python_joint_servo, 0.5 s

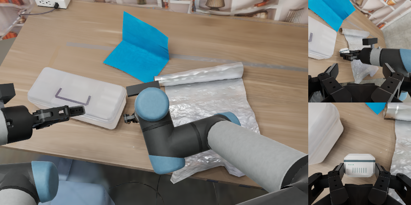R joints -154 -72 123 -162 -92 4, 447 114 72, 34 14 -93, 38 -93 0, 57. L joints -167 -116 148 -160 -141 -16, 327 264 279, 55 -67 -50, -11 -65 75, 85. Camera 45 25 873, 50 7 -86, 15 -99 0
right.servo_j([-2.682, -1.261, 2.144, -2.833, -1.600, 0.070])
right.gripper.move(0.057)
left.servo_j([-2.920, -2.030, 2.580, -2.794, -2.453, -0.279])
left.gripper.move(0.085)

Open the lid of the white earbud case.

right.servo_j([-2.687, -1.294, 2.178, -2.900, -1.531, 0.094])
right.gripper.move(0.017)
